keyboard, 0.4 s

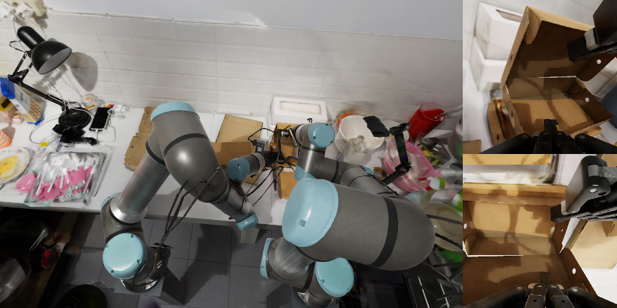R 265 827 681, -7 77 63, -99 -12 3, 0. L 233 915 640, 64 51 57, 76 -35 -55, 1. Camera 1015, 2 82 57, 100 -2 0

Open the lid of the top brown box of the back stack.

R> d3 r7 w22 L> x1
